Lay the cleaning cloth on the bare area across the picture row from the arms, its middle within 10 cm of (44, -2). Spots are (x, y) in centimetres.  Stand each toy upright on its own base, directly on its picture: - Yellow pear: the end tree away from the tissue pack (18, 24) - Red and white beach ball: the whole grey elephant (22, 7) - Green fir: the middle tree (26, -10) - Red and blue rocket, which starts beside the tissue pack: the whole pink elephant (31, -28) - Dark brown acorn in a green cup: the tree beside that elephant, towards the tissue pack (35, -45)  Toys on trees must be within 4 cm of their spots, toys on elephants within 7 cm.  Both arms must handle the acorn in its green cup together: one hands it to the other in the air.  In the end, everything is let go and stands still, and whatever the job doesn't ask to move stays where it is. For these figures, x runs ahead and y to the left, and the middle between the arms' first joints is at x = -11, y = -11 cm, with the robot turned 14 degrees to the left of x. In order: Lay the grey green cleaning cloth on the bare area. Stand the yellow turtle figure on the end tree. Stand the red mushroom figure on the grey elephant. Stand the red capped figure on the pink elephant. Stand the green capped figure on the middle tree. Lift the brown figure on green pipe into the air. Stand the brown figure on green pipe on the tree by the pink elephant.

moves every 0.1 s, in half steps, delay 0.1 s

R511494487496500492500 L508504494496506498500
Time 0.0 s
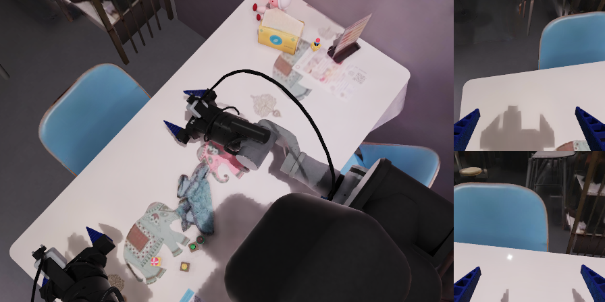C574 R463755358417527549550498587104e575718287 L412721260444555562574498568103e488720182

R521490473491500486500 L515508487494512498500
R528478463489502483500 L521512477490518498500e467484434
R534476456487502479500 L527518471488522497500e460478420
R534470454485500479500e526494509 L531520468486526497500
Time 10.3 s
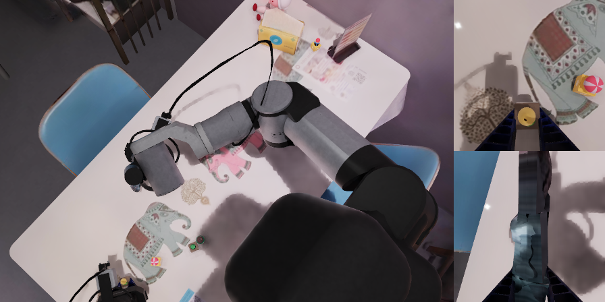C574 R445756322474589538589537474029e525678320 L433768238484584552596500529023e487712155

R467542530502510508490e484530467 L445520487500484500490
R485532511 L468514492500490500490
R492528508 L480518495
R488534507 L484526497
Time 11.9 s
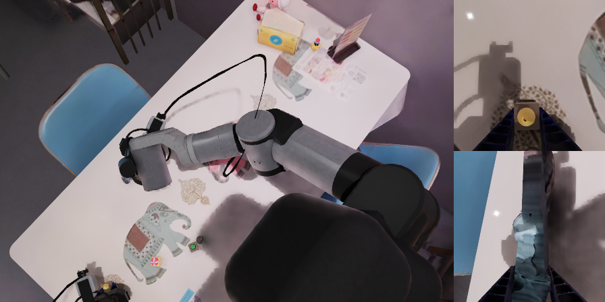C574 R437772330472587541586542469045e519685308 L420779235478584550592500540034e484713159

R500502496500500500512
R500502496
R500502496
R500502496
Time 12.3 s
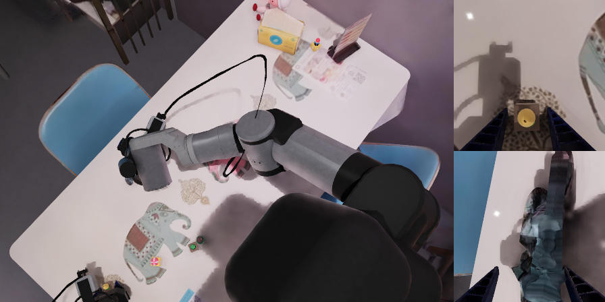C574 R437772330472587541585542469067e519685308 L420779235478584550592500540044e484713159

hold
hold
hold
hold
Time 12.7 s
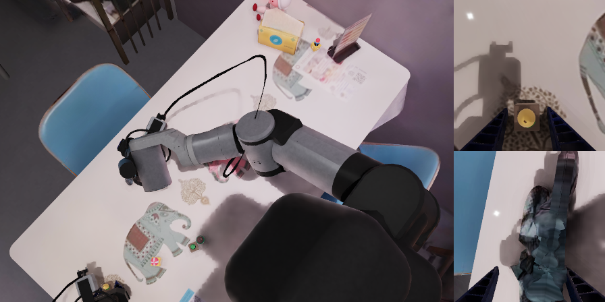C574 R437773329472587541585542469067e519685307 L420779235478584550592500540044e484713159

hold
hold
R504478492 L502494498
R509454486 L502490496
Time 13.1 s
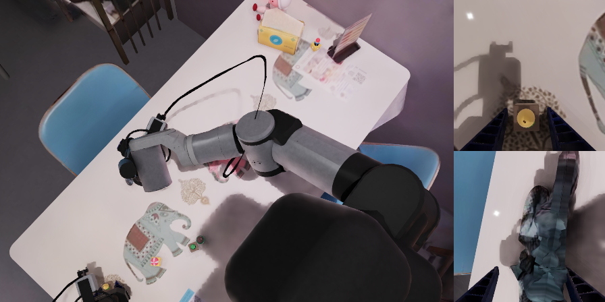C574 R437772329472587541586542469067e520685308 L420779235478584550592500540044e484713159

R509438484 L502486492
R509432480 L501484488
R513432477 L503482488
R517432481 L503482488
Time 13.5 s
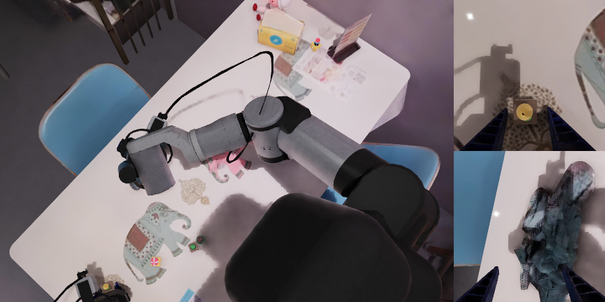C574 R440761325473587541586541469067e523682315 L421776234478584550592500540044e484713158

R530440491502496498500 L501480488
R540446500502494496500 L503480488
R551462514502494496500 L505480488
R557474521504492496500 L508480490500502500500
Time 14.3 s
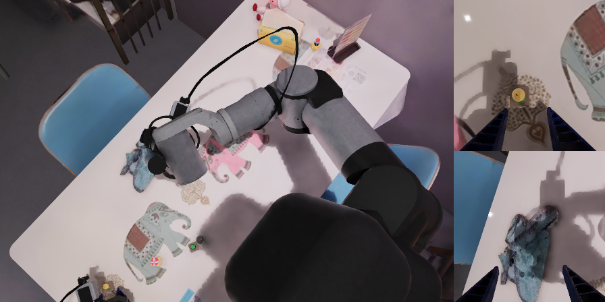C574 R460747330475587542590537478067e538677329 L424769232480584551593500536044e485711153

R563494529504492492495 L518490501500508500500
R563496529504492494495 L518492503500510500500
R563494529506492494500 L520496505500510500500
R561494527504492494500 L520498507498508500500
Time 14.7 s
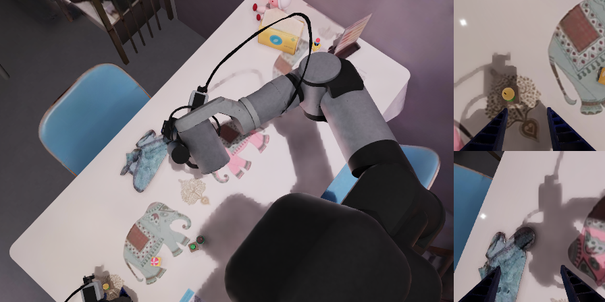C574 R473746336477587544593532484063e549674335 L428768232483583552595500531044e485710152

R563496529504492492500 L520498507498508500500
R564496531504494492500 L520496507500510500500
R561494529504494494500 L520496507500510500500
R563494529506492494500e561486509 L520498507500510500500
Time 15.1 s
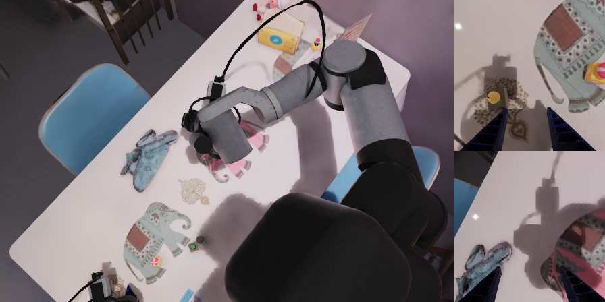C574 R486745343480587546596528490063e560670339 L432767234486584553597500525044e485709151

R563494527506492494495e560486507 L520496507500510500500
R563496529504494494495 L522496507500510500500
R562494531504492494500 L522498507500510500500
R563494529504492492500 L522498507498510498500
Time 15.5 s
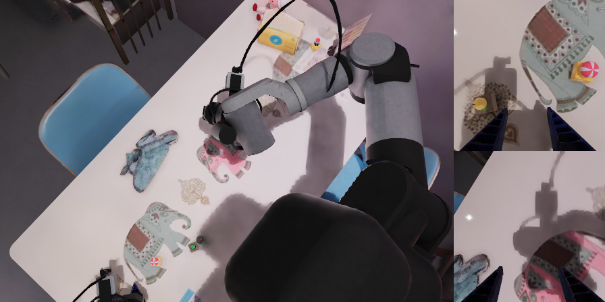C574 R499744349481586548597523497058e572666340 L436766236489583554598501518044e485709151

R563494529504492492500 L520498507498510498500
R561494529504494494500 L518494509500510500500
R563496529506494494495 L520496507500510500500
R563496529506492494500 L522496507500510500500
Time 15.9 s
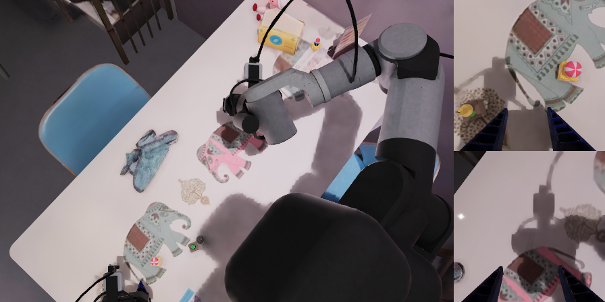C574 R512743355483585550598518502057e583658340 L440766238494584554599500512044e485709151

R565496529504492492500 L522498507500510500500
R565494529504494492500 L522498507500510500500
R565496527504494492500 L520498507500510500500
R565496529506492492500 L520496507500510498500
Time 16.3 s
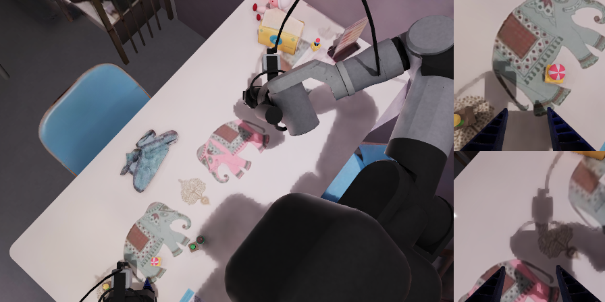C574 R525742362485584551599513508054e593649338 L444766239497584555600501505044e484709151

R565496529506492492500 L520496507500510498500
R565496529504492492500 L520496507500510500500
R565496529504494494495 L520496507500508500500
R561494529506494494495 L516496507500508500500
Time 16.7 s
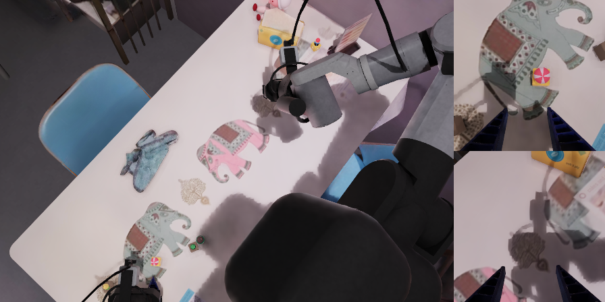C574 R538741368485583553599508515053e599640334 L448765241501584555600500498044e484709151

R541498518502496494500 L510498504
R533498514502498496500 L506498502
R533496516504498496500 L506498502500504500500
R537498516502498496500 L506500502
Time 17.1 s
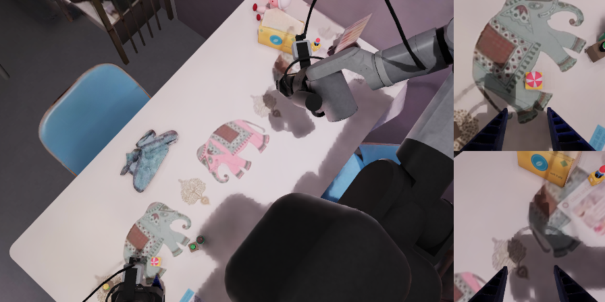C574 R546741372486583555598504518049e602634331 L450765242503583555600500495044e484709151

R529498513502498498500 L506500500
R518496509 L504500500
R514498505500498498500 L504500500498502500500
R514498507
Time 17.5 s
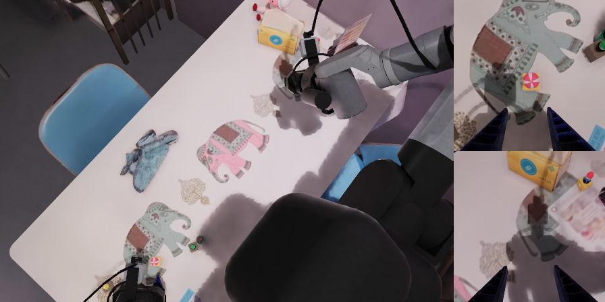C574 R551741374487582555598502520049e603631330 L451765242503584555600500494044e483709151

R516498509502500498500 L502498500
R514498507 L502498500
R514498507502500498500 L502498500500502500500
R514498507 L504500500
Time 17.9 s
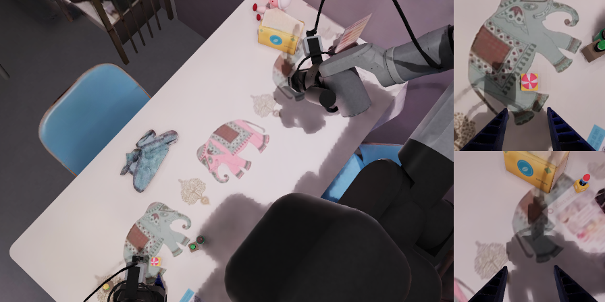C574 R553741375487582556598501521049e603629329 L451765242504584554600500493044e483709151

R510498506500498498500
R508496504
R504496502
hold
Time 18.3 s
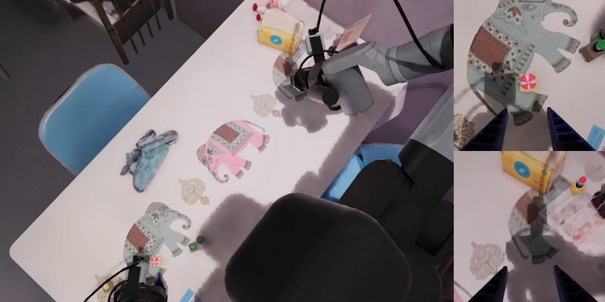C574 R555740376487582556598500522049e604629328 L452765243504584554600500493044e483709152

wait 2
L501520514
L503540528
L506550536
L504550532
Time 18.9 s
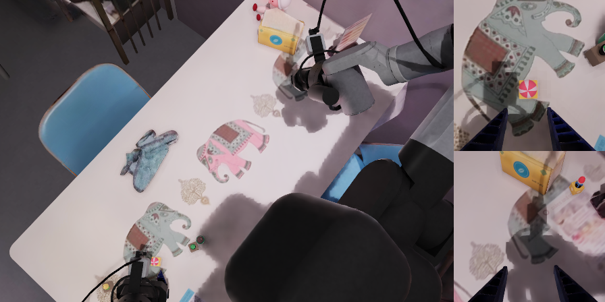C574 R555740376487582556598500522049e604628328 L452770246504584554600500492044e484711154

L503534522
L503526518
L501526520
L501520514
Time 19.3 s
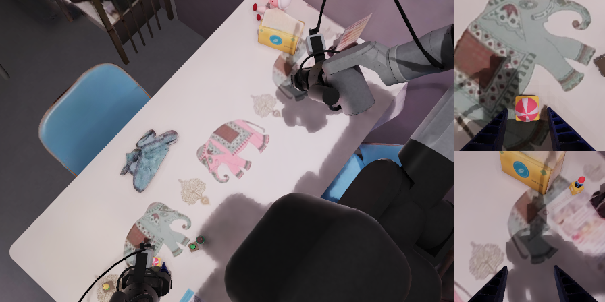C574 R555740376488582556598500522049e604628328 L452777251504584554600500492044e484713159

L500508504500500500460
L498500502500500500460
L500500502500500500471
L500500500500500500478
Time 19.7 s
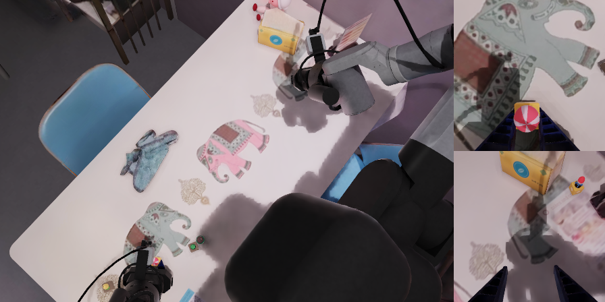C574 R555740376488582556598500522049e604628328 L452779252504584554600500492023e484714160

L500500500500500500478
L500500500500500500478
L500486500
L500472500
L496468500
L496470502
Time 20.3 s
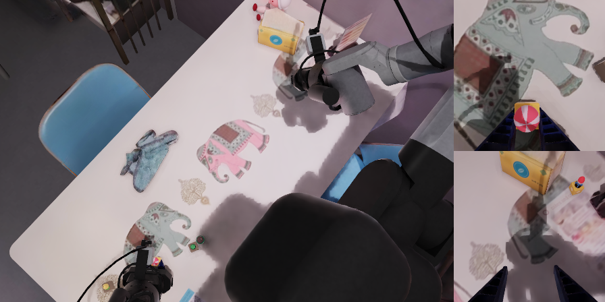C574 R555740376488582556598500522049e604628328 L453776252504584554600500492023e484713160

L496482502
L496494500
hold
hold
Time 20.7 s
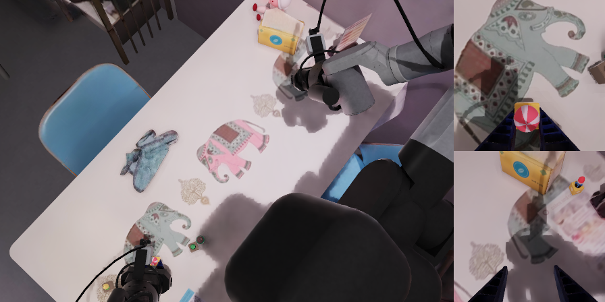C574 R555740376488582556598500522049e604628328 L453773252504584554600500492023e483713160

L493500518500494500490
L490500537500488500490
L491500555502488500490
L491502553500488500490
L494502534500492500490
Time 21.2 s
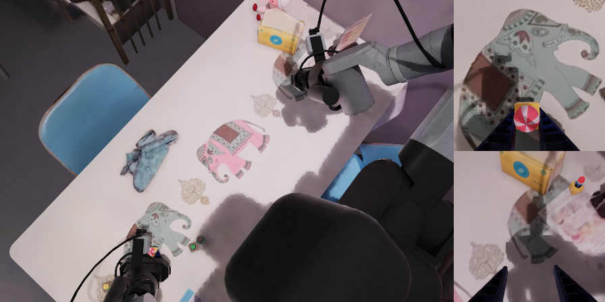C574 R555740376488582556598500522049e604628328 L450773259500584555600500500023e483716166

L497508526500496500490
L495514526500494500490
L497512528
L497510522500496498490
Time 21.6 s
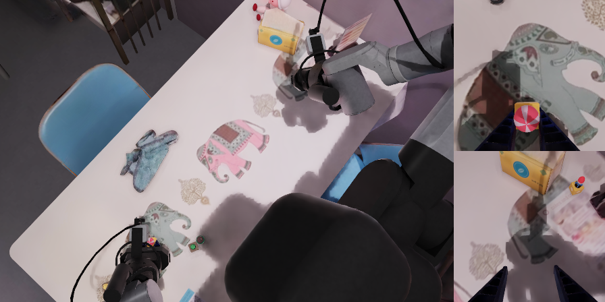C574 R555740376488582556598500522049e604628328 L449775265497584555600500505023e483717172

L497510514
L498512510e484496501
L498512508e482494497
L500512508
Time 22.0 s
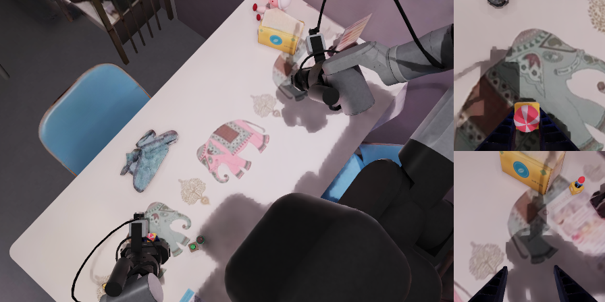C574 R555740376488582556598500522049e604628328 L448777268497584555600500506023e481717174

L500510508
L500510506
L500504506500500500522
L502500504500500500522
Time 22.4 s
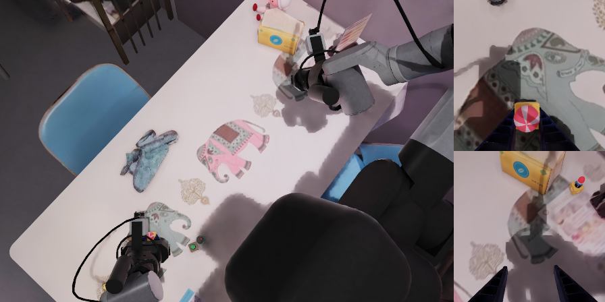C574 R555740376488582556598500522049e604628328 L448779269497584555600500506025e480717175

L502500502500500500517
Le490496496
Le490496496
hold
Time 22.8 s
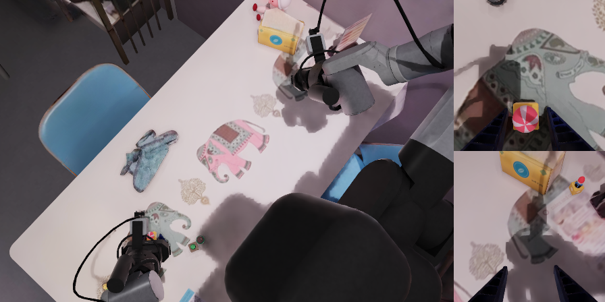C574 R555740376488582556598500522049e604628328 L448779269497584554600500507043e480717174

hold
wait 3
R509510520504506500495 L500482490
R518520537506512500495 L501464480
R524530545506516500494 L505454472498502502500
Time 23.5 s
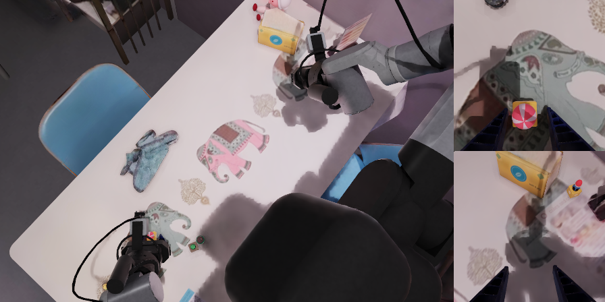C574 R556741379489581558598500519046e603630329 L449776268497584555600500506043e479716173

R526532551506518500500 L511450469498506502500
R527532553506518500495 L527456473498514500500
R527530553508518500500 L537466474494518500500
R526532551508518500495 L547474480492522502493
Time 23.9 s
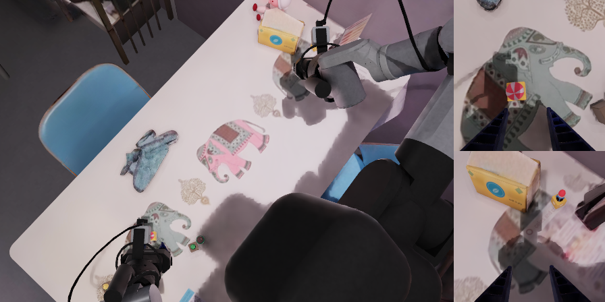C574 R561747389496578563600499506040e602638332 L453767262500585553600500499043e477714168

R526532551506518500500 L555476483492526502493
R529530553506516500495 L557476483492526502492
R526530551508516500500 L551478484494524502500
R516520531504510500500 L532488492496516500500
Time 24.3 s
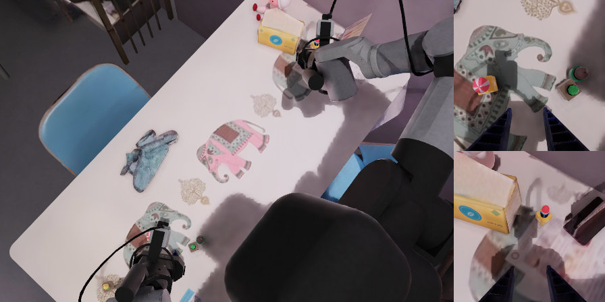C574 R566753400504575566600499494034e600646334 L464762258508588547598501481035e475713167

R513516523502510500500 L526490493496514500500
R513516529504510500500 L530488491496514500500
R511518527504508500500 L530488491496514502500
R511514521504508500500 L522492493496512502500
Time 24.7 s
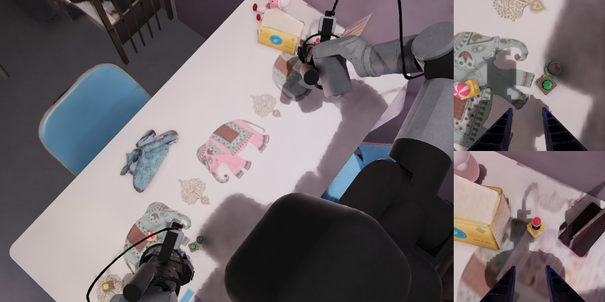C574 R569756406509573568599499487033e598651335 L471760256513589543596500471034e473712167

R507512518502506500494 L516494495498508500494
R505510514502504500494 L512496495498506500494e480490497
R505508512 L510496496e476488495
R504508510502504500500 L508496498498506502500
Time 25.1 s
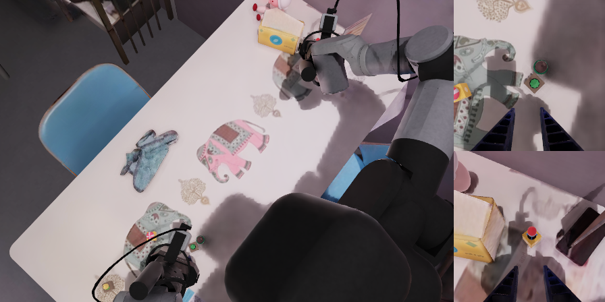C574 R571758409512571569599500483027e597655336 L474759255515590541594500466028e471712167

R504508510 L510496498
R502508510500504500500 L510498496498504500500
R504508508 L508498496
R500506504 L504498498e484490497
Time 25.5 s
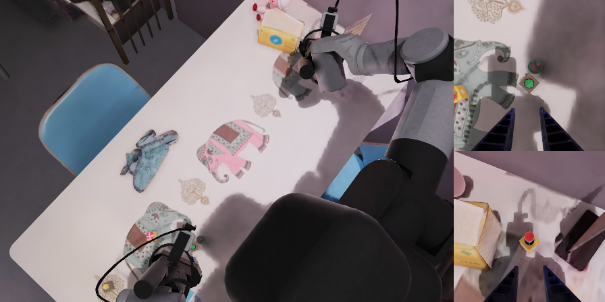C574 R572759412514571569598499480027e596657336 L476758255516590540593500463028e469711167

R500504500 Le486490497
R500504498
R500504498
R500504498
